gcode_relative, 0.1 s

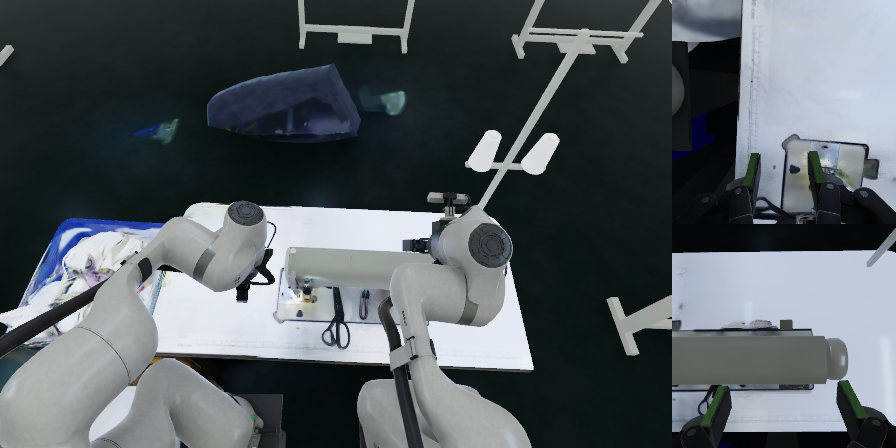R 353 -283 399, 49 1 -87, 0 -100 -1, 90. L 297 188 253, -6 19 -98, 100 8 -4, 45. Camera -98 -36 1197, 54 -2 -84, 0 -100 2

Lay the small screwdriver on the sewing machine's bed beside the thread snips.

T1 G91 G1 X0.0 Y0.0 Z0.0 A0.0 B0.0 C0.0 S90.5
T2 G91 G1 X24.2 Y23.9 Z-0.7 A0.2 B0.4 C5.8 S45.0
